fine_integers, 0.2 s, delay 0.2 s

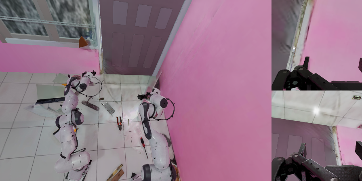R 664 -74 566, 53 42 -73, -61 79 0, 87. L 907 590 339, 88 26 -40, -35 92 -19, 88. Camera 2 2 1565, 56 0 -83, 24 -96 17
66416,-7430,56575,-7836,22873,3122,8725,90749,58984,33851,-4850,19205,493,8780

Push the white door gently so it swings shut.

done
